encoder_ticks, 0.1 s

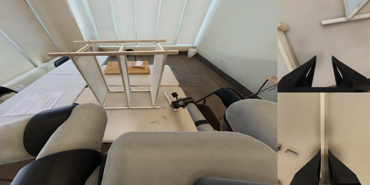R joints 5 24 0 -102 0 58 -24, 526 -280 25, 46 12 -88, 26 -97 0, 16. L joints 7 91 -22 -86 66 12 -26, 365 548 67, 44 -12 -89, -17 -98 5, 46. Torso joints 699. Base. Camera 65 60 678, 70 1 -71, 0 -100 0
2108,2325,2052,889,2051,2709,1771,16,2127,3085,1800,1067,2799,2184,1748,46,699,0,0,2048

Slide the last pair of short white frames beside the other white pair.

2108,2325,2052,889,2051,2709,1771,0,2108,3087,1792,990,2730,2210,1750,46,699,0,0,2048
